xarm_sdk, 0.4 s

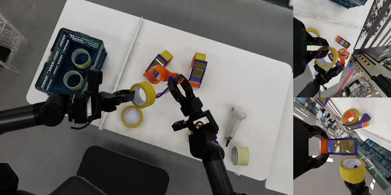R 538 -117 239, 65 74 18, -61 37 70, 60. L 429 37 218, 54 -52 -66, -11 -83 55, 13. Camera 235 -78 1293, 18 4 -98, 30 -96 1
right.set_servo_cartesian([537.7, -117.1, 238.8, 75.8, 43.9, 128.8])
right.set_gripper_position(512)
left.set_servo_cartesian([428.9, 36.9, 217.8, 140.2, -30.1, 15.3])
left.set_gripper_position(114)

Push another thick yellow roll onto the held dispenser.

right.set_servo_cartesian([537.8, -117.1, 239.0, 75.7, 43.9, 128.9])
right.set_gripper_position(165)
left.set_servo_cartesian([486.5, 47.1, 228.5, 133.9, -27.7, 13.1])
left.set_gripper_position(0)
